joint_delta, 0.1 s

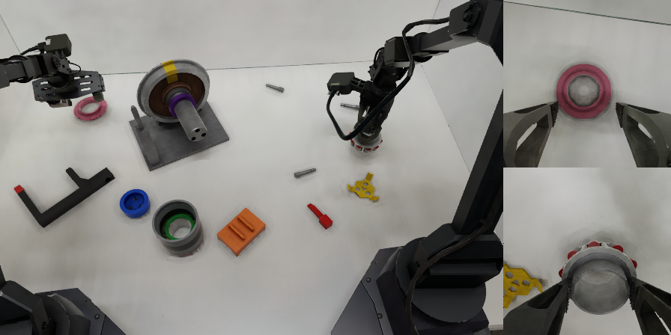R joints -8 23 22 -2 45 -60, 377 -344 67, -2 0 -100, 81 -59 -1, 49. L joints 4 42 -8 0 28 -2, 590 325 62, 45 4 -89, 6 -100 -1, 67. Camera -119 -3 715, 56 -8 -83, -15 -99 -1

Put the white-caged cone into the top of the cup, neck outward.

R500490496502505497457 L500500500500500500501
